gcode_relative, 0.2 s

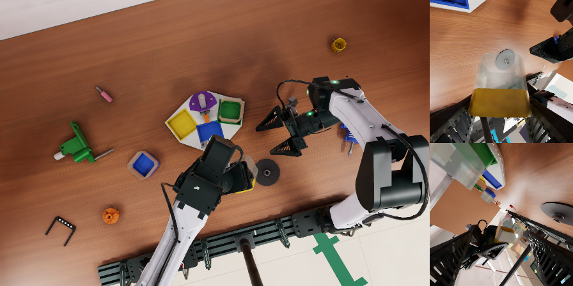R 266 -127 110, -13 93 -35, -74 -32 -59, 93. L 187 -27 131, -17 -50 -85, 5 -87 49, 64. Camera 263 22 888, 4 -1 -100, -26 -97 0

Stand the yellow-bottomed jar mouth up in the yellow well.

T1 G91 G1 X-0.4 Y-0.5 Z0.1 A0.0 B0.0 C0.0 S93.8
T2 G91 G1 X22.0 Y-8.6 Z-13.5 A-6.0 B-7.7 C-1.3 S53.0
